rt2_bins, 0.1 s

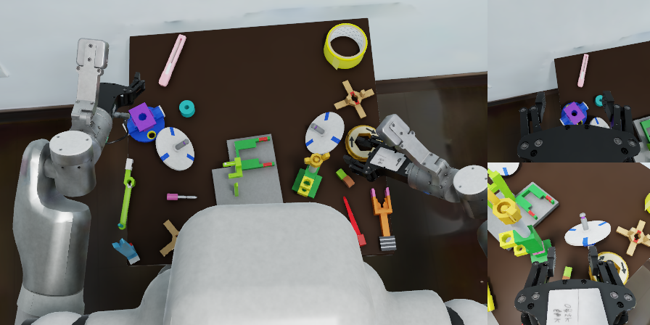R 360 -212 157, 50 63 -59, 77 -63 -3, 41. L 463 238 305, 80 -8 -59, -12 -99 -2, 70. Camera 10 23 1291, 28 -1 -96, -3 -100 0

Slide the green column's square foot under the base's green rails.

0 122 134 121 131 126 137 108 128 128 128 128 128 128 0
